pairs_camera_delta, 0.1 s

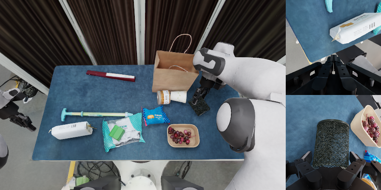R 317 34 881, -20 83 53, -73 23 -64, 85. L -528 156 725, 38 72 58, 88 -9 -47, 1. Camera 874, -1 -40 -91

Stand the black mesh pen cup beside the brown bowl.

R: position x=-2 y=+11 z=+4 rotation rx=+1.2 ry=+0.5 rz=-0.2 | L: position x=+0 y=+0 z=+0 grip=-1
